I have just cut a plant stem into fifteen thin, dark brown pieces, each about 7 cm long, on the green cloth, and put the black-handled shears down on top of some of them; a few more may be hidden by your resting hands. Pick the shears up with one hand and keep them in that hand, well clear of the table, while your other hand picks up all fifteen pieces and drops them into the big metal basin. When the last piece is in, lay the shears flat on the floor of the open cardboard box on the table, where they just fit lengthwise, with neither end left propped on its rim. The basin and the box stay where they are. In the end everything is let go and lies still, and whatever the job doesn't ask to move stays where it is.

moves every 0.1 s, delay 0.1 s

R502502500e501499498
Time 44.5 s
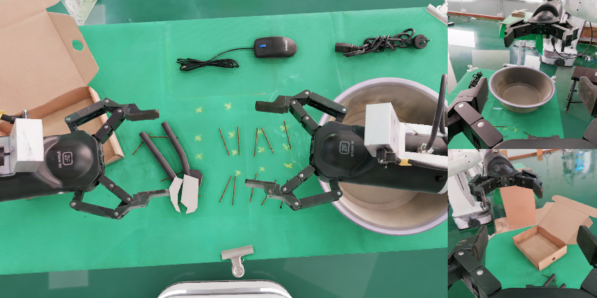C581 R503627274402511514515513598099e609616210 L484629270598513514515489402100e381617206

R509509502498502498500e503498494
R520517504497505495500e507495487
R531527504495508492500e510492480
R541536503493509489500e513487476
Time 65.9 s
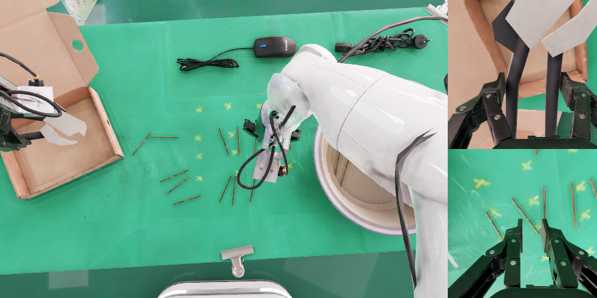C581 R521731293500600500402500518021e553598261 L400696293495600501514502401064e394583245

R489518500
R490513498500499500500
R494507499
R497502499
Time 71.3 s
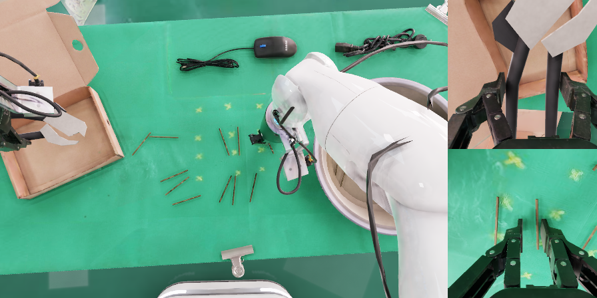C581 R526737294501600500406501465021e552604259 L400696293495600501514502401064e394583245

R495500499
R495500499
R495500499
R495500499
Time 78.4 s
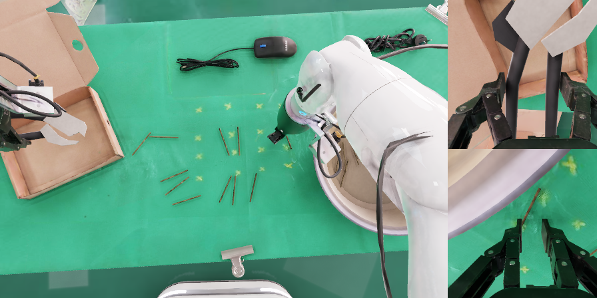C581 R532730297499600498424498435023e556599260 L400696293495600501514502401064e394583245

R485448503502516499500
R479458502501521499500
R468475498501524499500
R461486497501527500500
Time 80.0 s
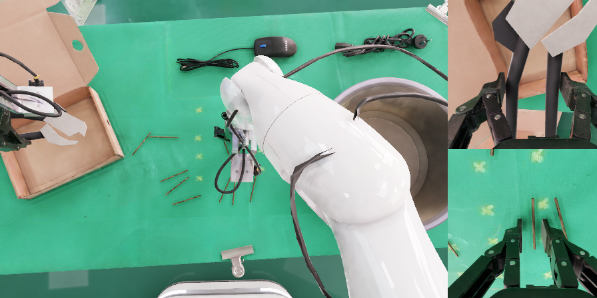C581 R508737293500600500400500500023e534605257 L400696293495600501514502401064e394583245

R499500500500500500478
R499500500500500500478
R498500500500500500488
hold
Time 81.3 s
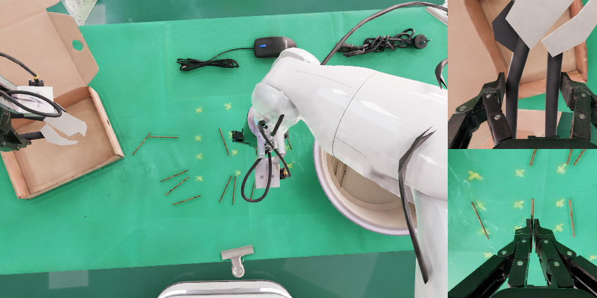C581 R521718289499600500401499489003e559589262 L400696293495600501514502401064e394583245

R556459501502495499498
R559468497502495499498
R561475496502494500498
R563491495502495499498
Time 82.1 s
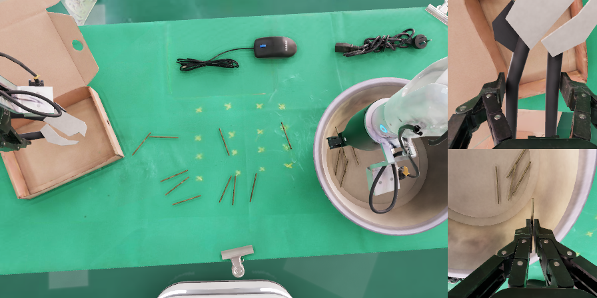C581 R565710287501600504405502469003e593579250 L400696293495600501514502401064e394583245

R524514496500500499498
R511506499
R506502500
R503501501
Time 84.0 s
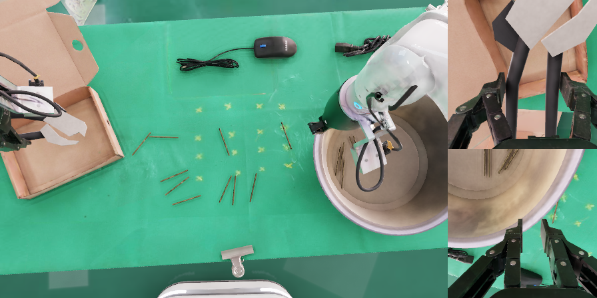C581 R546705298503600504410504456021e576580258 L400696293495600501514502401064e394583245

R466533507498493500500
R473548505498492500500
R481556500497493500500
R484556498498494501500
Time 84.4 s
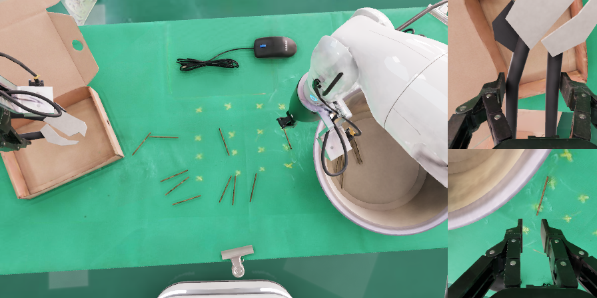C581 R538721302504600502416505447021e561591261 L400696293495600501514502401064e394583245

R487543495498497502500
R490531494499498502500
R492520497
R494514497499499502500
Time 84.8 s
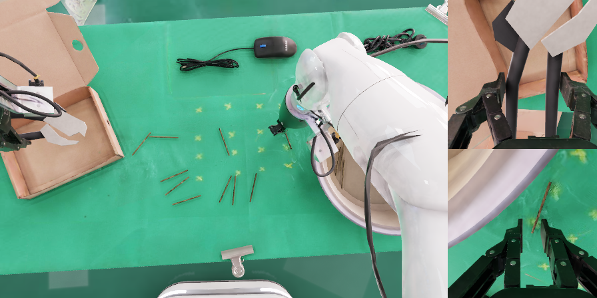C581 R536735301503600501418503443021e552603260 L400696293495600501514502401064e394583245

R495506499
R494502497
R494501497
R496501499
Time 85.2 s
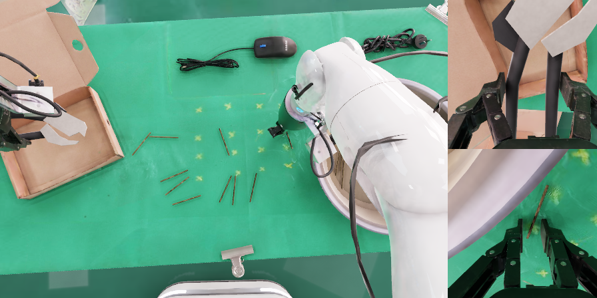C581 R535737300502600501418502443021e550605259 L400696293495600501514502401064e394583245

R497501499
R496500499
R496500498
R497501499
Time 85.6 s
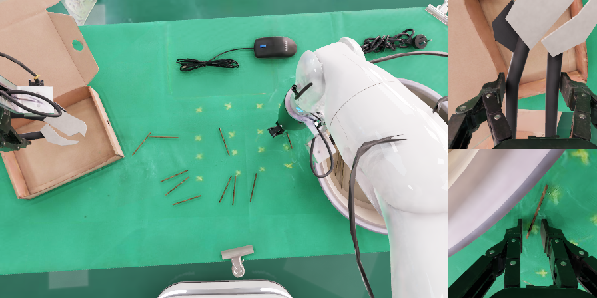C581 R535737300501600500418501443022e550605259 L400696293495600501514502401064e394583245

hold
hold
hold
hold
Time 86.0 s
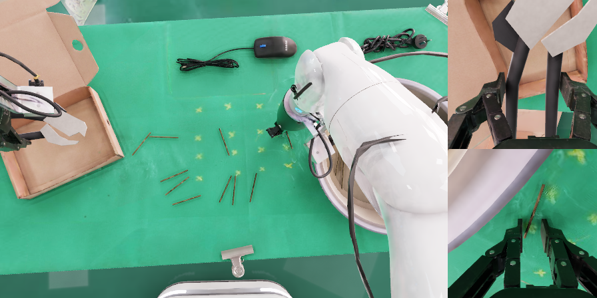C581 R535737300501600500418501443022e550605259 L400696293495600501514502401064e394583245

R500500500500500500478
R500500500500500500478
R501500500500499500489
hold
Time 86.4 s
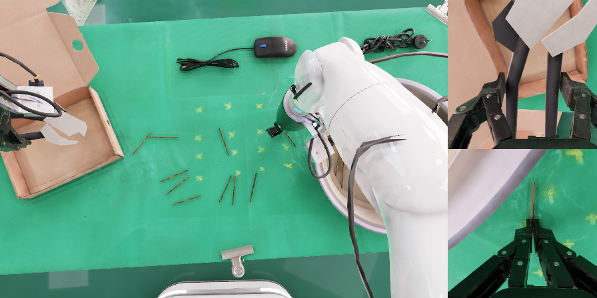C581 R534737300501600500418501443003e550605259 L400696293495600501514502401064e394583245

hold
hold
R499491499500502499498
R498483498499504499498
R499462496498509499498
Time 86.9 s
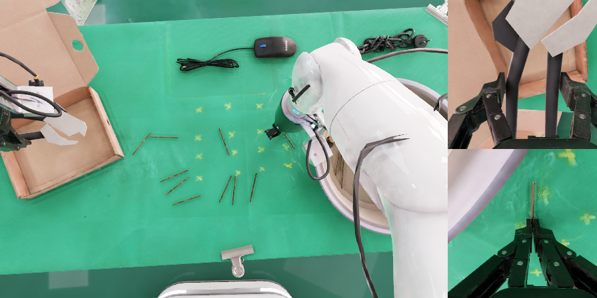C581 R533734299501600499417501445003e553601260 L400696293495600501514502401064e394583245

R499446491497514500498
R506440490498513501498
R513442489499515501498
R526456488500513501498
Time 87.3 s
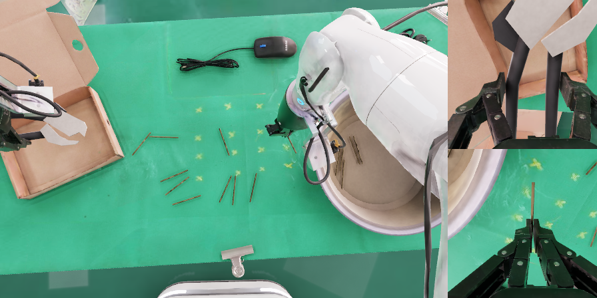C581 R534712293500600495407498464003e564588261 L400696293495600501514502401064e394583245

R534468489501510502498
R551485486503510502498
R560495485504510502498
R562512486504510501498
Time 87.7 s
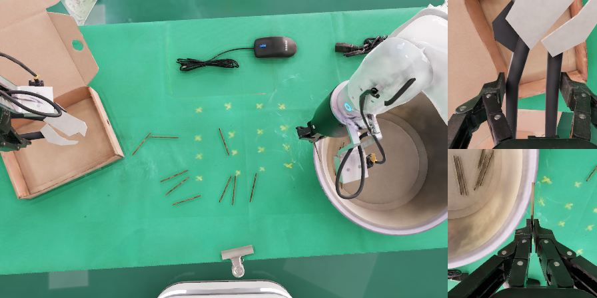C581 R551705287497600498403496475003e584580255 L400696293495600501514502401064e394583245

R554524490504509501498
R537524489502506501498
R524518491501503500498
R509508497
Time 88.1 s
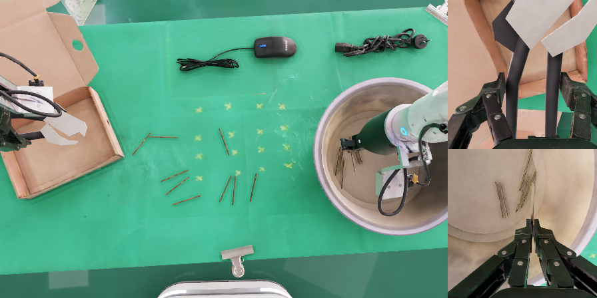C581 R567713285495600503401496484003e598582246 L400696293495600501514502401064e394583245

R504503498
hold
hold
hold
R495494498499502500520
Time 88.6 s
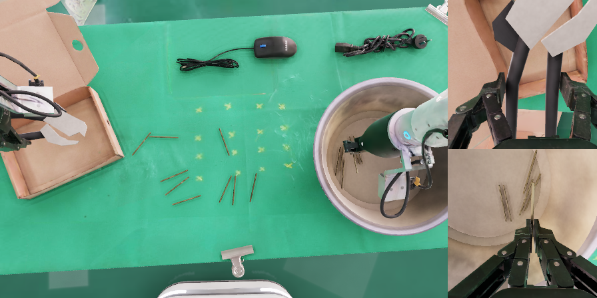C581 R568714284495600503401496484003e598582245 L400696293495600501514502401064e394583245

R488488496498503499520
R470478494497506499515
R456472491496508499500
R443480490496508499500
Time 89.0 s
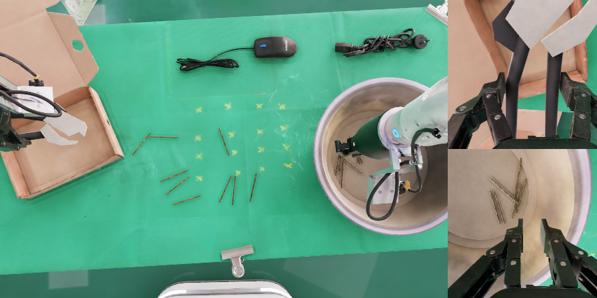C581 R558706281497600498400497495021e592580250 L400696293495600501514502401064e394583245

R437491489496508498500
R438509486496507498500
R444523486498508498500
R452539482500509499500
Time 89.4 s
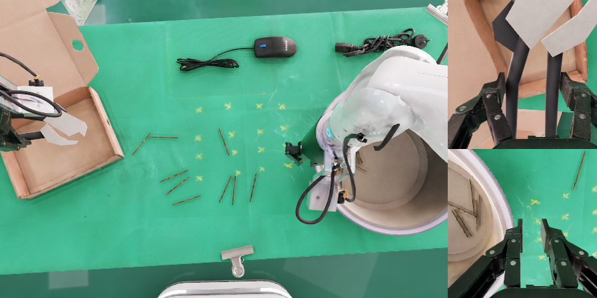C581 R535709275500600494401500511021e576581258 L400696293495600501514502401064e394583245

R456547481501508499500
R463549480501507499500
R465547482503507500500
R476537486503505500500
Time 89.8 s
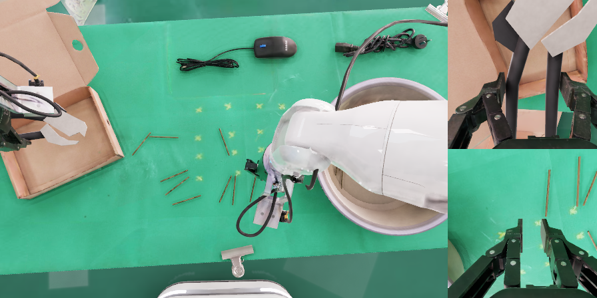C581 R520728269500600498403501526021e563593261 L400696293495600501514502401064e394583245

R483527489501502500500
R491518495501502500500
R493512496501502500500
R496506498
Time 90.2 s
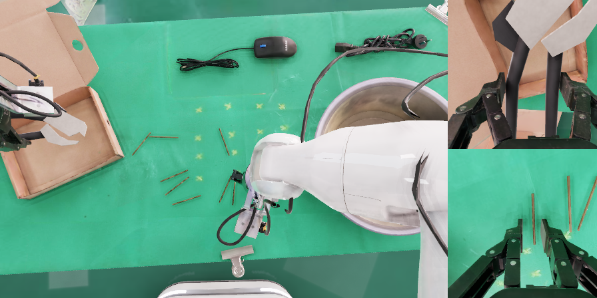C581 R516737266500600500404500529021e558601260 L400696293495600501514502401064e394583245

R498502499
hold
hold
R499500500500500500478
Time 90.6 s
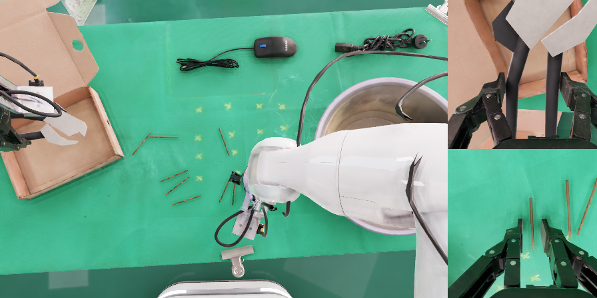C581 R515737266500600500404500529022e557602260 L400696293495600501514502401064e394583245

R499500500500500500478
R498500501500500501488
hold
hold
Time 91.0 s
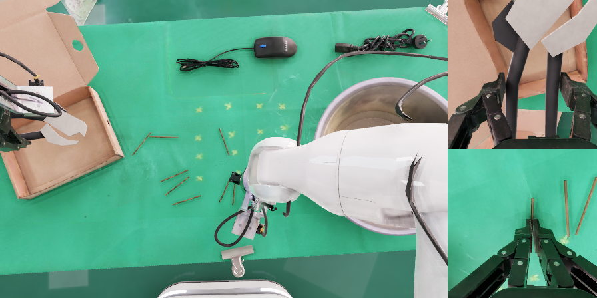C581 R515737266499600500404500529003e557601260 L400696293495600501514502401064e394583245

hold
R505492501499500499498
R510485503499499499498
R520467510498498499498
R529453513496498499498
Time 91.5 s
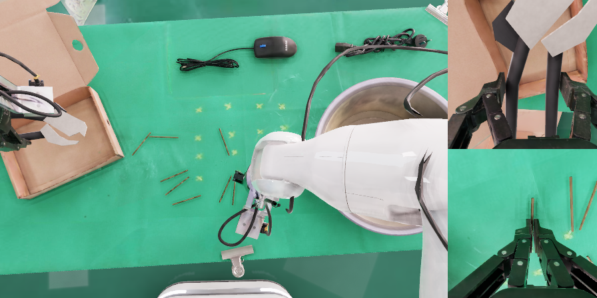C581 R519731266501600497403502526003e561596260 L400696293495600501514502401064e394583245

R536446518497499498498
R540445517497498498498
R545453515498498499498
R549461515500499499498
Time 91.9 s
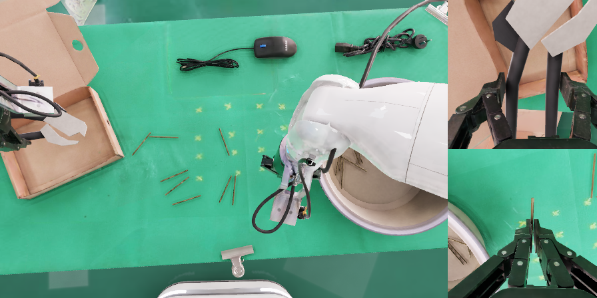C581 R535710272504600492402505521003e572582260 L400696293495600501514502401064e394583245

R557479511501499499498
R560493509502499500498
R560512506502499499498
R556525506
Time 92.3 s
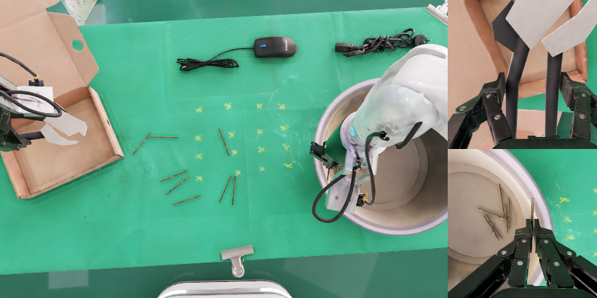C581 R559706277505600495402506517003e586578254 L400696293495600501514502401064e394583245

R538524501501500500498
R525517499
R510508501
R504503501
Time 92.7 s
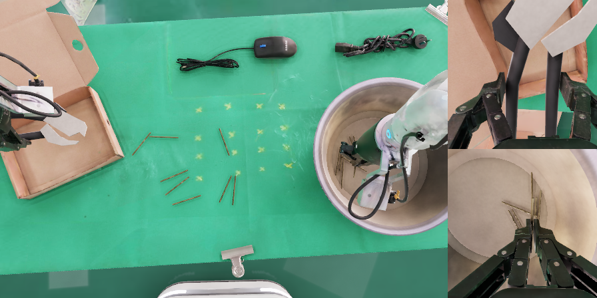C581 R570714278506600495402506517003e593582250 L400696293495600501514502401064e394583245

hold
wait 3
R494495499500499500515
R488490498499499500515
R472480497498499501511
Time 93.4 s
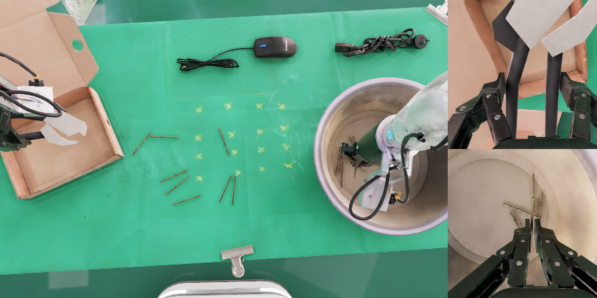C581 R569713277506600495402507516014e591581251 L400696293495600501514502401064e394583245

R457472495
R446478494498498501500
R444488492497497501500
R440503489498498501500
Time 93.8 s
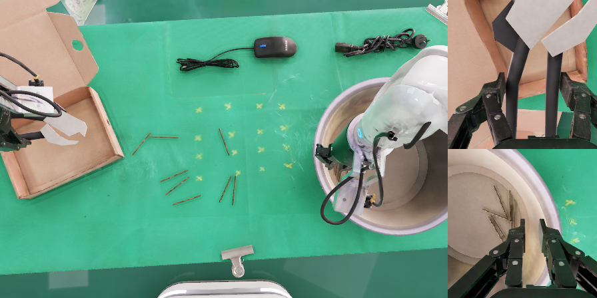C581 R550705273505599491401506515016e582578256 L400696293495600501514502401064e394583245

R439514489499498501500
R440525486499496502500
R443531486501496502500
R447537485502497502500
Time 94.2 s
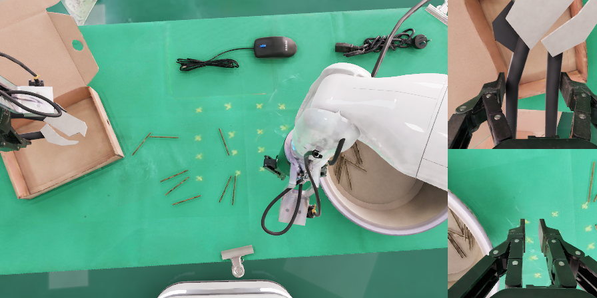C581 R526713269503600491401504514016e566584261 L400696293495600501514502401064e394583245

R450539484502497503500
R457539485502497502500
R462538488501497501500
R472530491
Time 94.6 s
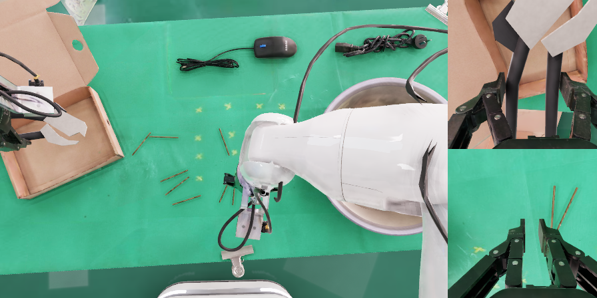C581 R509729263500600494401501511016e553595262 L400696293495600501514502401064e394583245

R482522493
R491515496500499501500
R493511497
R497506499
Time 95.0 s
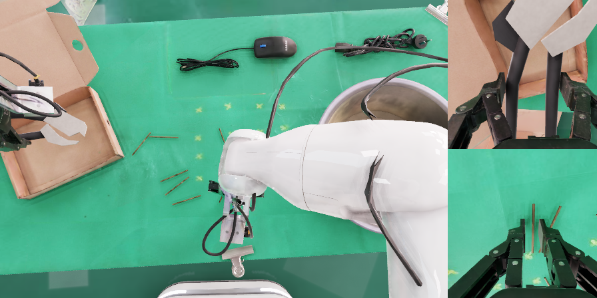C581 R504736262499600494401500510016e547602260 L400696293495600501514502401064e394583245

R499502499
hold
hold
R499500499500499500484
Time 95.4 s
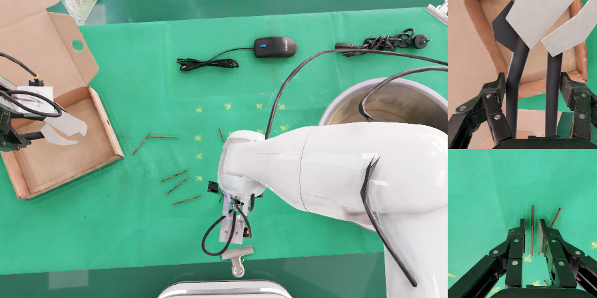C581 R504737262499600494401500510016e547603260 L400696293495600501514502401064e394583245

R499500499500499500484
R497500500500500500492
hold
hold
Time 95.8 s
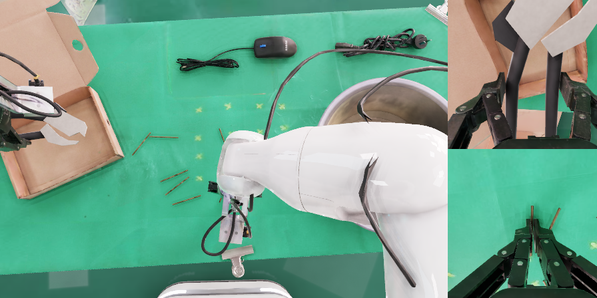C581 R504737262499600494400500510003e547602260 L400696293495600501514502401064e394583245

hold
R505493500
R509487501
R523473508499504500498
R533462511498506500498
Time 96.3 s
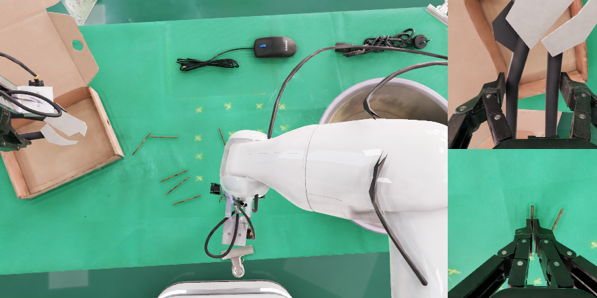C581 R507732261499600492401500510003e552598261 L400696293495600501514502401064e394583245

R544457516498506499498
R547457516498506499498
R550459516499507500498
R552461515499507500498
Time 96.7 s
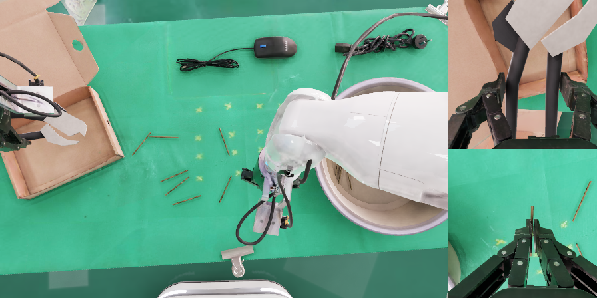C581 R525715266499599489401501517003e568586261 L400696293495600501514502401064e394583245

R556467514499507500498
R558472514501507500498
R560487511502508500498
R559499510502508500498
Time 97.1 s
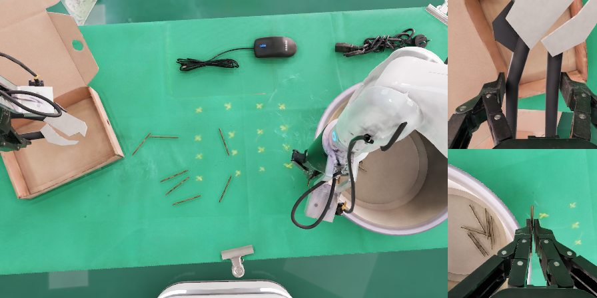C581 R548704272499599489403501524003e584579255 L400696293495600501514502401064e394583245

R554515508501507500498
R550526506501507499498
R535523502500505499498
R522515501500503500498
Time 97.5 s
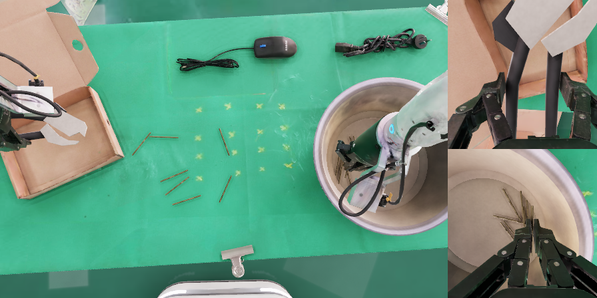C581 R567712275499600491405502531003e594581248 L400696293495600501514502401064e394583245

R508507501
R502502500
hold
hold
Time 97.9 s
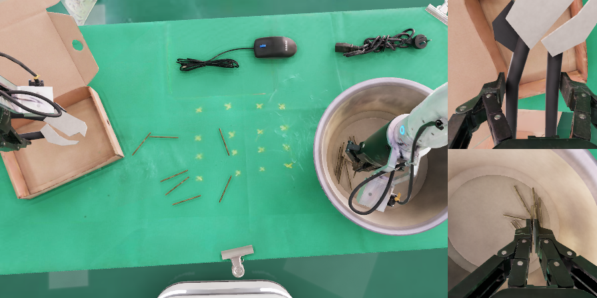C581 R569714275498600491405501532003e595583247 L400696293495600501514502401064e394583245

R494494501500501500520
R488489500500501500520
R472479500500502499515
R460473499500503499500
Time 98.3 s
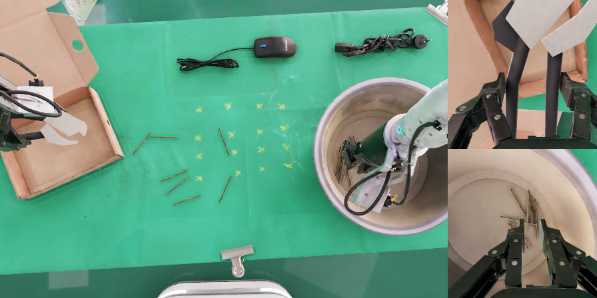C581 R564710274499600490407502536021e592581250 L400696293495600501514502401064e394583245

R448481499501501499500
R441491498500501498500
R437506496500500499500
R437516496500501499500
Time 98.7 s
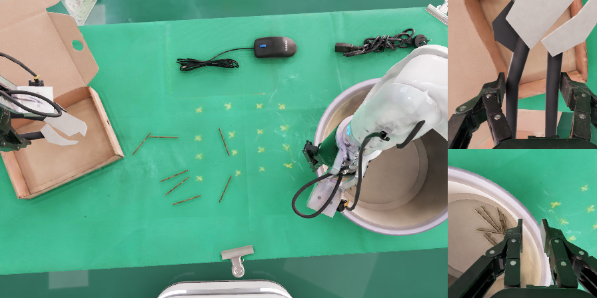C581 R541706272500600491409503541021e580579257 L400696293495600501514502401064e394583245

R440526492501501500500
R442531492503500500500
R446535489503500500500
R446537489504500500500
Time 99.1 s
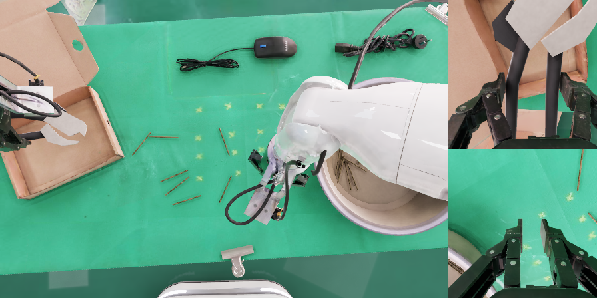C581 R518718269499600494410502544021e561587262 L400696293495600501514502401064e394583245

R453538491504501500500
R457538491503500500500
R471530494502500499500
R480523495501500500500
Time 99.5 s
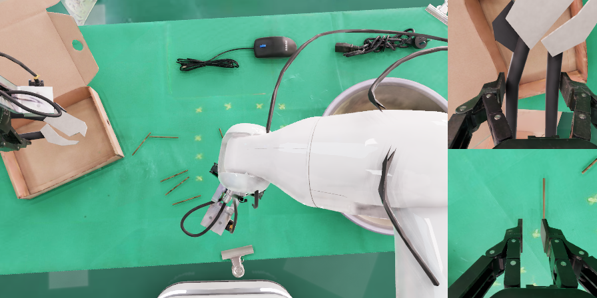C581 R502732265500600498411500546021e547598261 L400696293495600501514502401064e394583245

R490516499
R494512498501501500500
R497506500
R499502500
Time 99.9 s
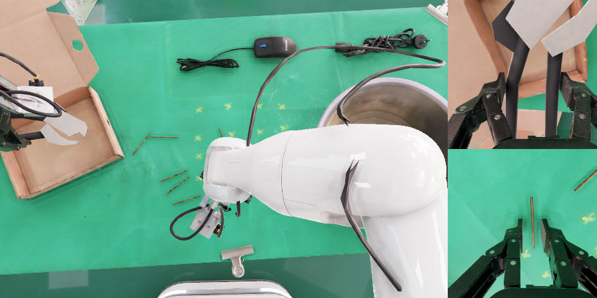C581 R499737265499600499412500547022e542603260 L400696293495600501514502401064e394583245

hold
hold
R500500501500500499478
R500500501500500499478
